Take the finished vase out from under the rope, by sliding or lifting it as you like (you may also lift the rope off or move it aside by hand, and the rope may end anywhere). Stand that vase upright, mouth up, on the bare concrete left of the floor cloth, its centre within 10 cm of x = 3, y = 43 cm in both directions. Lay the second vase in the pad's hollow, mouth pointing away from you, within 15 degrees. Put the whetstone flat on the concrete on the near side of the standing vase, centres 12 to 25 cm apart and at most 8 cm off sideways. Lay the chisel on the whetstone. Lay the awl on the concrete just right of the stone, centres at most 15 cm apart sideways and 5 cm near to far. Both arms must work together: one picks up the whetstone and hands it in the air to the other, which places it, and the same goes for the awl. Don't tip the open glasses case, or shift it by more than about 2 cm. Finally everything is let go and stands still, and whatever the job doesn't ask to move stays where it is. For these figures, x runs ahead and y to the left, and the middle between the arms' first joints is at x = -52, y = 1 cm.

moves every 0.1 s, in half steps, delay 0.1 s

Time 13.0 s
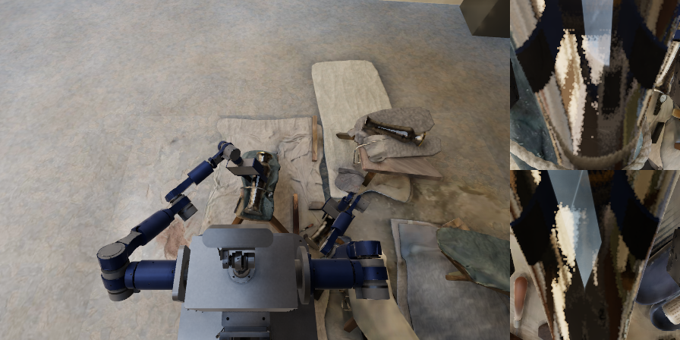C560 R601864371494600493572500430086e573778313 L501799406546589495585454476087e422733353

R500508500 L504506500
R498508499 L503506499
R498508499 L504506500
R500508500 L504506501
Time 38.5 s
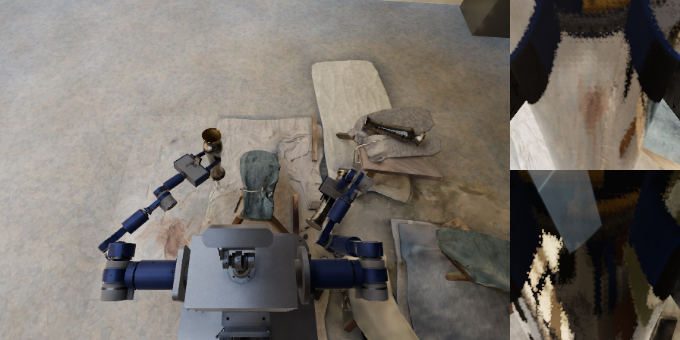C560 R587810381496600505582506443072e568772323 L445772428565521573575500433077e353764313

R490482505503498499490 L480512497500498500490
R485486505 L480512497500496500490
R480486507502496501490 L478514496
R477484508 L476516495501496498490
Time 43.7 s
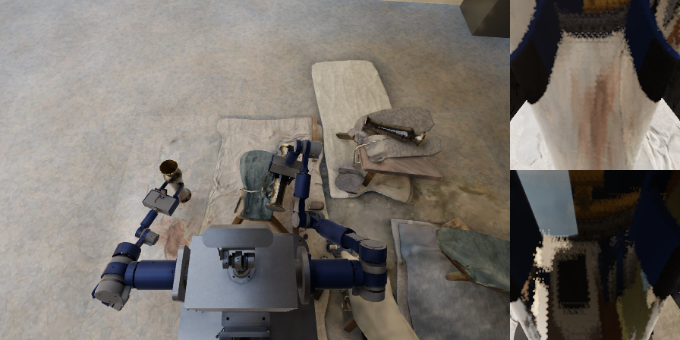C560 R526785399486599506597514478072e542748336 L390813413535515592594499465077e355773275

R473506504 L484520492500496500490
R472506506500496500490 L484520492500494500490
R472504506 L484520492500494500490
R472504506502496501490 L484522492500494500490
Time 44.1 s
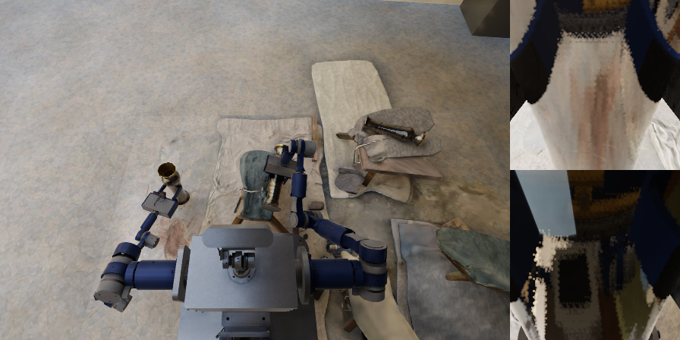C560 R520787400486599505597515481072e540746336 L386818411532515594595499468077e357774274

R477504504 L488516493
R479506505499498502490 L490518494
R474506505499496502490 L489522496500496500490
R473506504 L491524496
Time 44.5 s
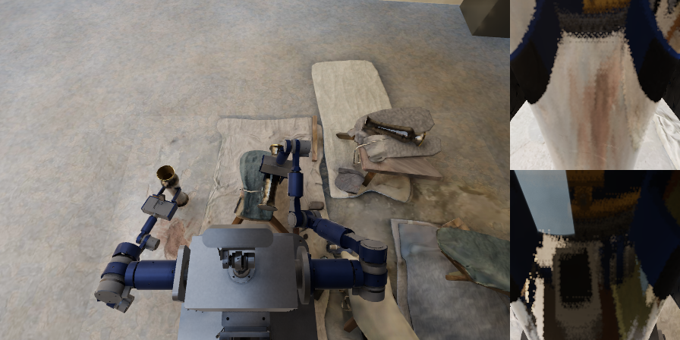C560 R515788401485599505597516484072e539745336 L384822410529516594596500470077e359775273

R473508504500496500490 L491522495
R473508504 L490524494500496500490
R474506505502496501490 L489524496
R481504504 L494516498
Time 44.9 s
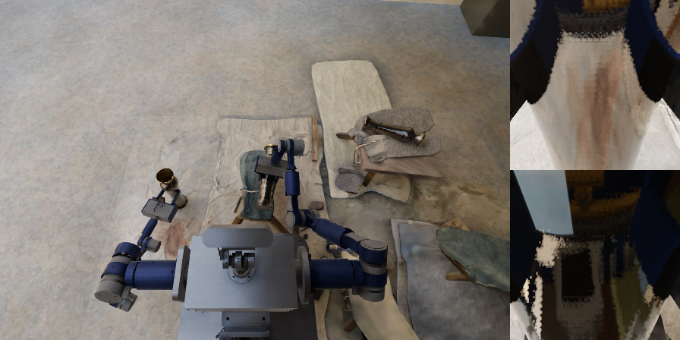C560 R510790402485599505598516486072e537743336 L382828408527516595596499472077e360776274

R483510504 L496514500
R481516504 L496520500
R481518504499498502490 L496524499
R481518504 L498520499
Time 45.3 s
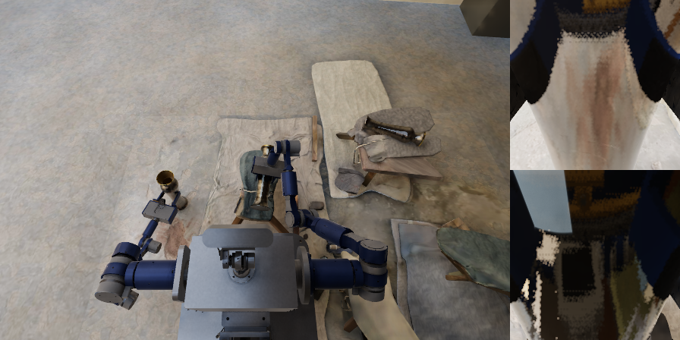C560 R506793403485599505598516488072e536743336 L381832408527516595596500472077e361776276

R481518504500498500490 L498520499500498500490
R484514502 L498516499
R489514500 L498512499
R493516502 L499508502
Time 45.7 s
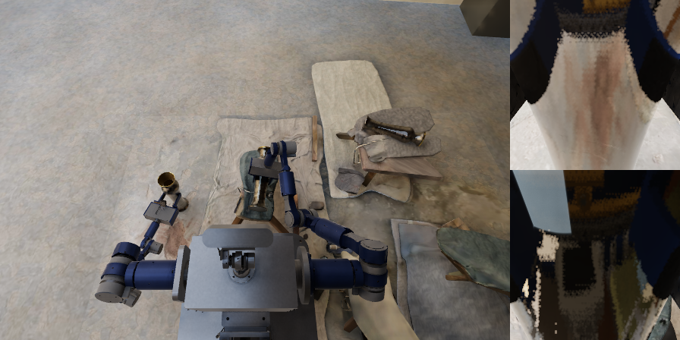C560 R503797403484599505598516489072e536742335 L382835408527515595596499473077e363777278

R494516500 L499506502
R496514500 L498508499
R496514500 L498508499
R496512500 L498508499
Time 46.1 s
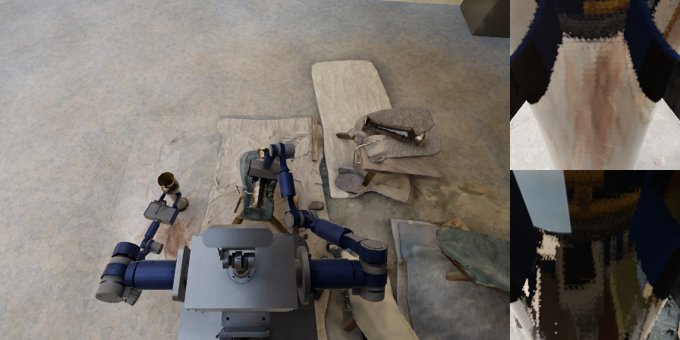C560 R502800403484599505598516489072e536743335 L381835409527514595596499473077e363777280

R496510500502498501490 L498510499
R496508500 L499510497
R497508501 L499510497
R497508501 L498510499
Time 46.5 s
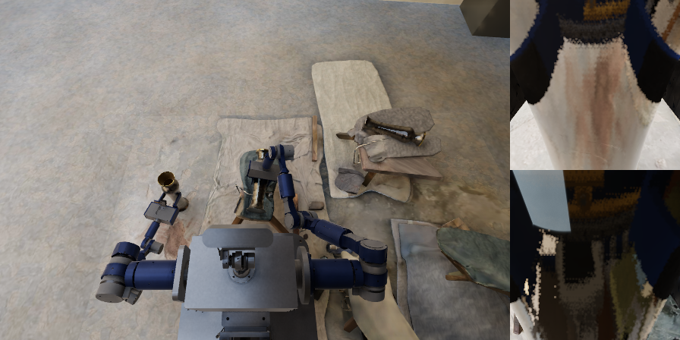C560 R502802403484599505598516489072e536744334 L381835409527513595596499473077e363777280

R497504501 L498508499
R498506499 L497508497
R498508499 L497510497
R497508501 L499508497
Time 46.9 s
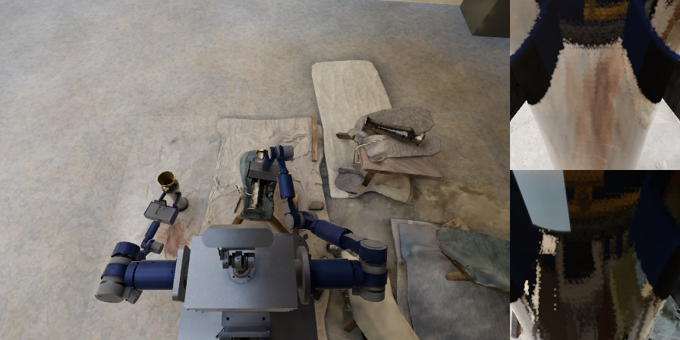C560 R501804403484599505598516489072e536744334 L381835409527513596596499473077e364778281

R497508501 L499508497
R498508499 L496508499
R498508499 L498508499
R497508501 L499508497
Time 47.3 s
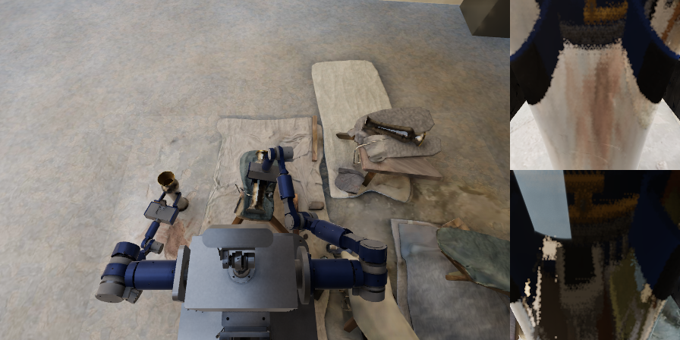C560 R501805403484599505598516489072e536745334 L381835409527513596596499473077e364778281

R497506501 L499508497
R497504501 L497506497
L499506497
L498506499
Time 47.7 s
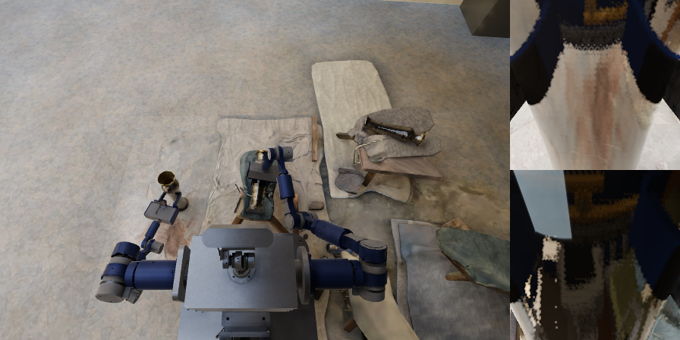C560 R501805403484599505598516489072e536745334 L381835409527513596596499473077e364778281

L498504499
L499504497
L499504497
L498506499
L498504499
L499504497
L499504497
L498504499
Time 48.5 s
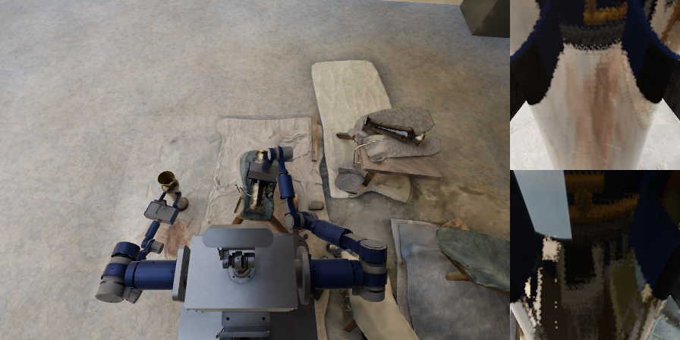C560 R501805403484599505598516489072e536745334 L381835409527512596596499473077e364778281

L498506499
L500504500
L501504498
L499504497
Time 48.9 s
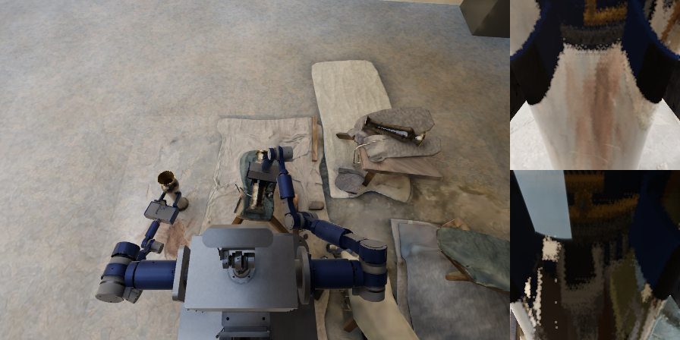C560 R501805403484599505598516489072e536745334 L381835410527512596596499473077e364778281

R499502502500500500515 L499504497500500500514
R499502502500500500515 L498504499500500500510
R499500502500498500509 L498506499498500499505
hold
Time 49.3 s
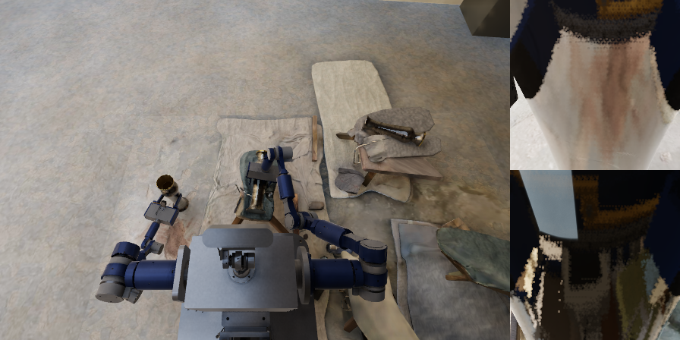C560 R500805404484599506598516490088e536744334 L380838409526514595596500474087e364778281

hold
hold
hold
R500488500 L497496490
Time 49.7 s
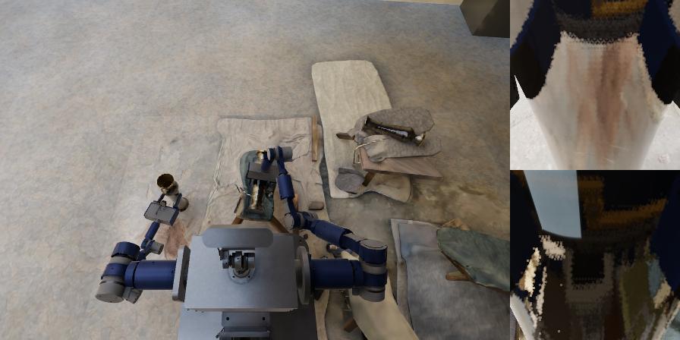C560 R500806404484599506598516490087e536744334 L381837409526514595596500474086e364778280

R503476499 L495496481
R505474498 L495496479
R507474498 L495496479
R506472500 L493496478
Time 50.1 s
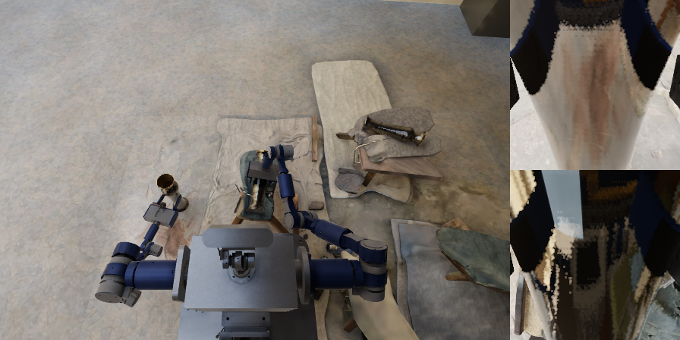C560 R501801403484599505598517490087e536743334 L381836405527514595596499473086e363777277

R504472500502502501500 L493498478
R505474498 L493498478
R503484499 L495498485
R509484499 L498492484
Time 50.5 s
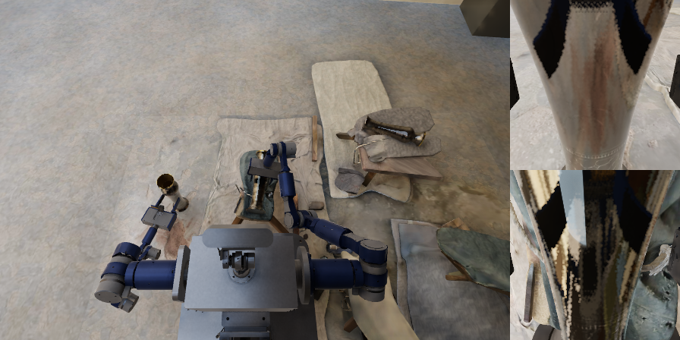C560 R502795403483598506598517489087e535743335 L379836401527514595596499473086e361776272

R516480498501504498500 L496486481499500502500
R516478498503506499500 L495484479
R516478498503504499500 L494486476497500501500
R516478498503504499500 L496486477
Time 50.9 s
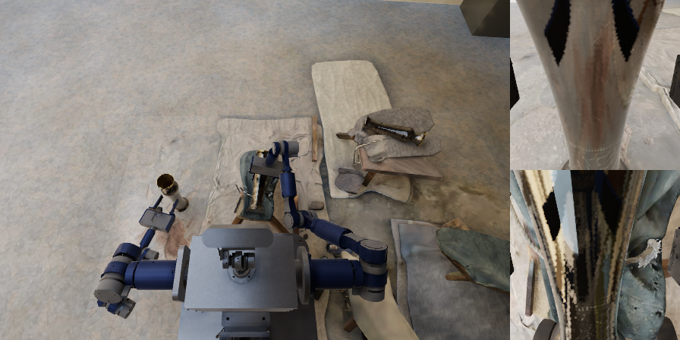C560 R506790403484598508598517486087e535743334 L378832397527515595596499473086e360774267

R511482498 L496490481497502501500
R516490498503506499500 L497484486
R522494498505508498500 L498478489497502501500
R522496498505508498500 L500476489496502500500
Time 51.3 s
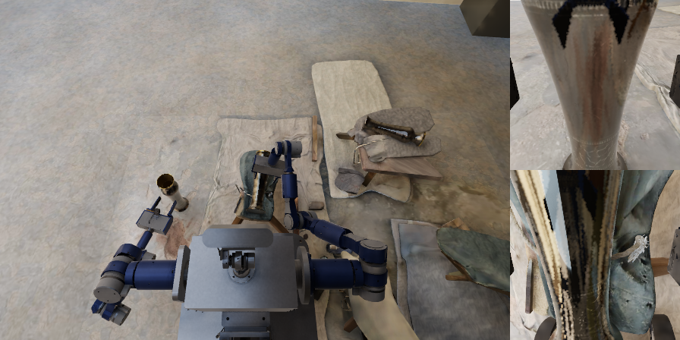C560 R509787402485598512597516483087e535744333 L378828393528516595596500472086e357771262

R522496498503508497500 L498476489495502502500
R522496498503508497500 L498478489
R524494499505508498500 L498478489497502501500
R518496498504506500500 L499482491
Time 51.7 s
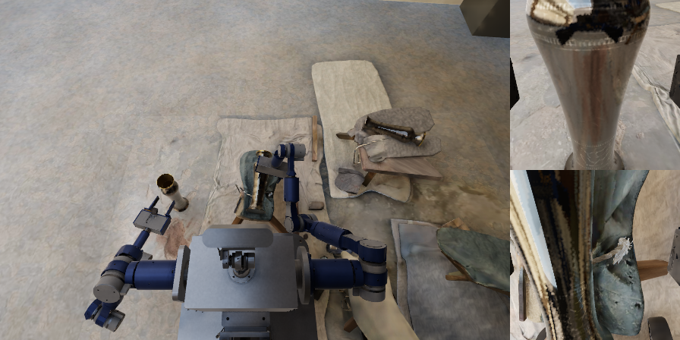C560 R514786402488598516596515477087e536747331 L377822391529519594596500471086e354768257

R517500496503506499500 L500482494497502501500
R522500498503508497500 L500476494497502503500
R524500499505508498500 L500474494
R522500498505508498500 L500474494496502500500
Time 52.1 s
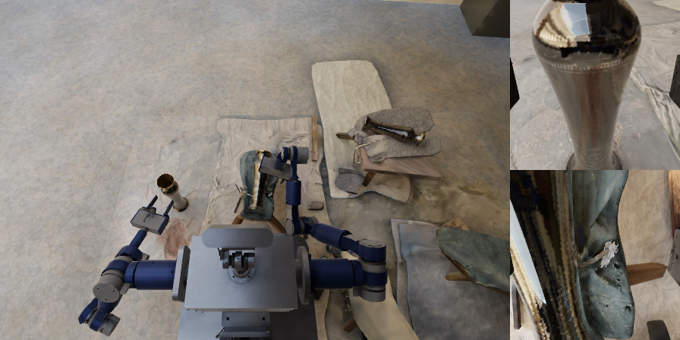C560 R518786402490598520595515473087e537750330 L377817390529521593595501470086e352765254

R522500498503510497500 L500476494
R522498498505508498500 L500476494497502503500
R523500496505508498500 L500476494
R518502498503506499500 L500482496497502501500
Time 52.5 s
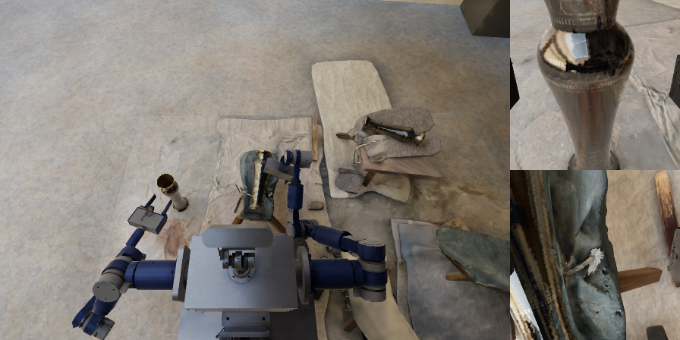C560 R523786401493597524593514467087e538753328 L377812389530524592595501469086e349762252

R518500498503506499500 L500482496496502500500
R520498497505508498500 L500476496495502502500
R522500498505508498500 L502472494
R522500498503508499500 L500474494497502501500
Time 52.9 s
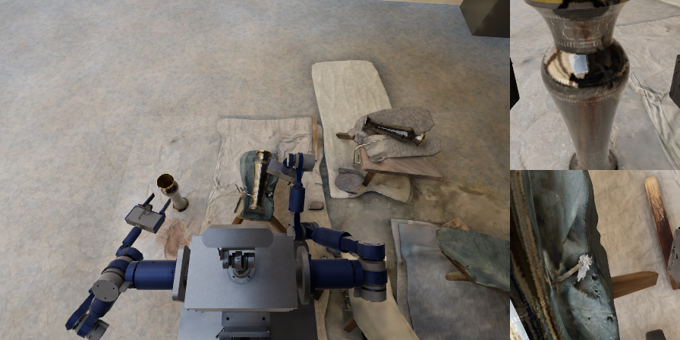C560 R527785401496596527592514463087e539755326 L377806388531527591594502467086e347758250

R522500498503508497500 L500476494497502503500
R524500499505508498500 L500476494497502503500
R524500499505508498500 L500476494496502500500
R516500498503506499500 L500482496
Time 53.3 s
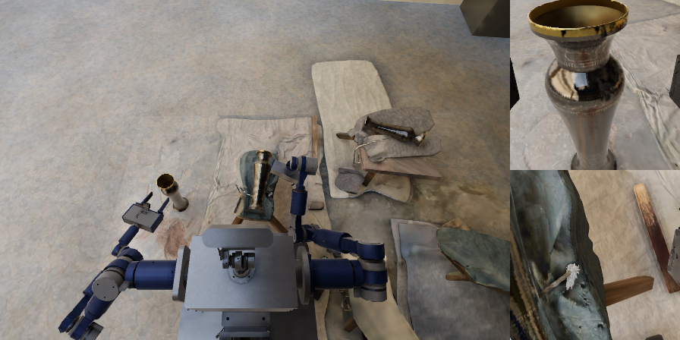C560 R532785400499595530589514457087e540758324 L377801387532529590594502466086e344755249

R516500498503506499500 L500482496497502501500
R522500498505508498500 L500476496
R524502499505508498500 L500474494497502503500
R522502498503508499500 L500476494
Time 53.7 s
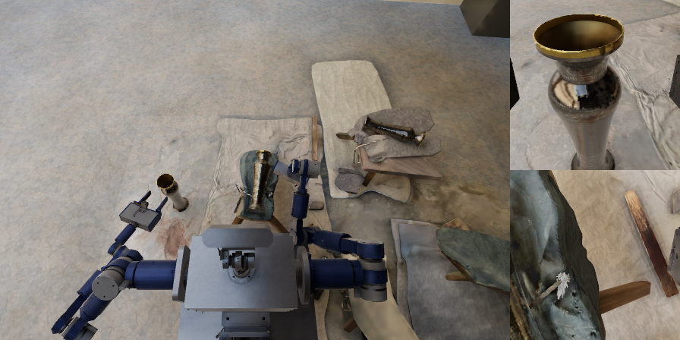C560 R536785400502594533587515453087e541760323 L377796386533531589594502465086e341751248

R522502498503510499500 L500476494495502502500
R522502498503510497500 L500476494
R522502498503508497500 L502474494497502501500
R515500499503506499500 L500484496
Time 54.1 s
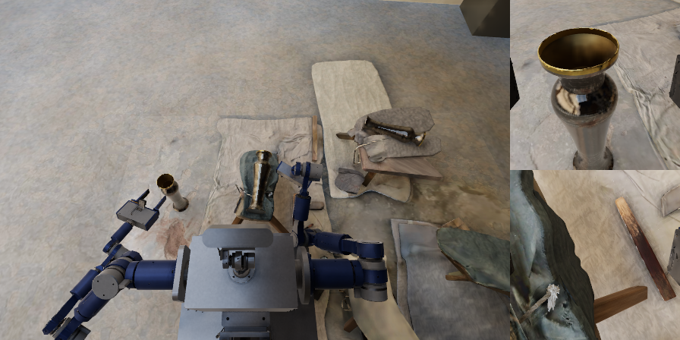C560 R541786399506594535584515448087e542761321 L377790385533534588593502464086e338746247

R517504500503506499500 L500484496497502501500
R525510501503508499500 L500480496
R528512500503510499500 L501478496497502503500
R526510499503512499500 L500478496
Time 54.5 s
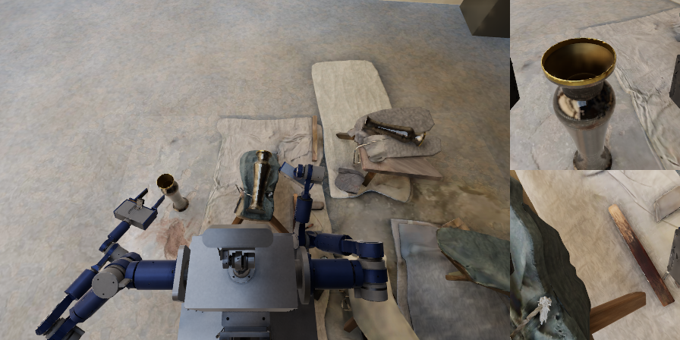C560 R546787400508593537581515443087e543763320 L377786384534536587593503463086e335741247

R526510499503510499500 L500478496497502501500
R525510501503510499500 L500480494
R523514502501510498500 L501486496497502501500
R523516502499508497500 L501492498
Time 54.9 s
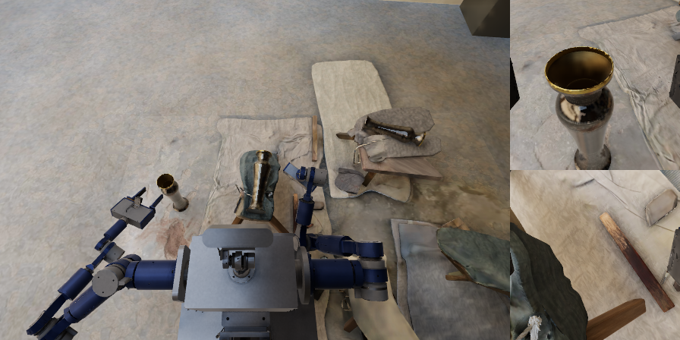C560 R551789400512592538576516437087e544765318 L377781383535538586592503461086e332737247

R523516502500508500500 L499494497
R523516502500510500500 L499494497
R523518500500510500500 L501494498497500501500
R521518502500510500500 L501494498
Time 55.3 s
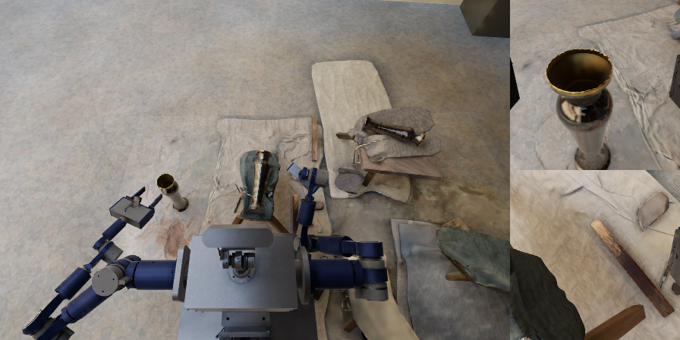C560 R556793400515592536572515432087e546766318 L377780382535539585592503461086e331735248

R516512502500508500500 L500496500
R516512502498506499500 L500498500
R521516502499508497500
R523518502501510498500
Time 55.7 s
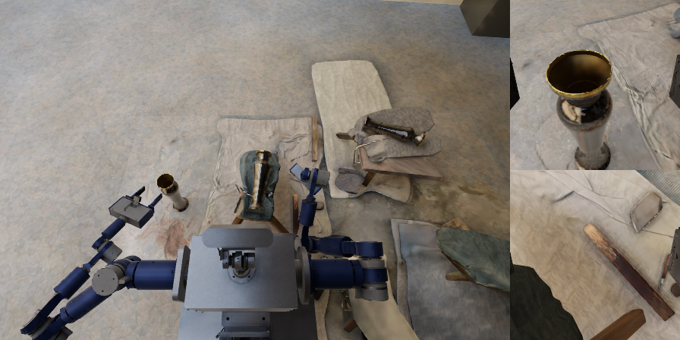C560 R560796401518592535568515428087e546767317 L377779382535539585592503461086e331734248

R523518502500510500500
R521518502500508500500
R521518502500508500500
R517514500500508500500
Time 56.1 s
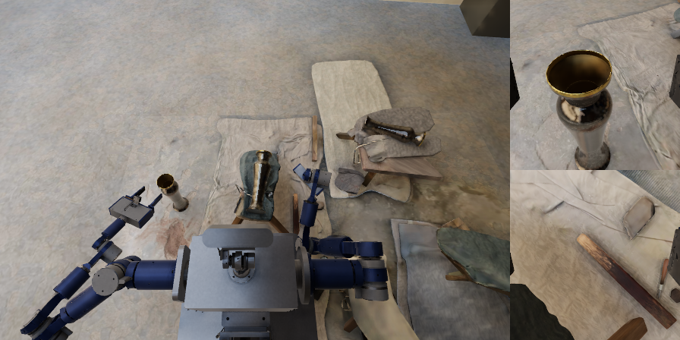C560 R565800401521592534562515423087e548768316 L377779382535539585592503461086e331734248

R516514502498508499500
R520516503498508499500
R523516502500508500500
R523518502500510500500
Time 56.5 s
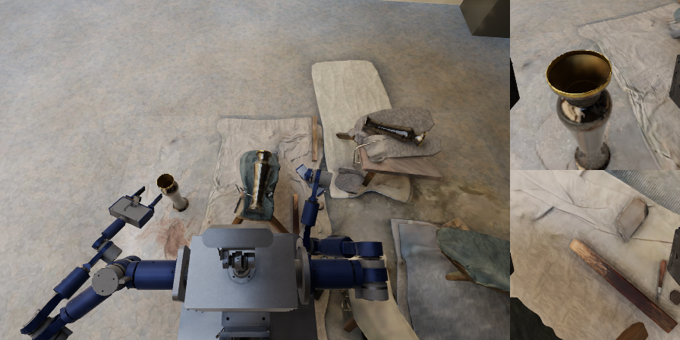C560 R569803402523592532557514419087e548769316 L377779382535539585592503461086e331734248

R523518502500510500500
R521518502500508500500
R516514502500506500500
R516514502500508500500
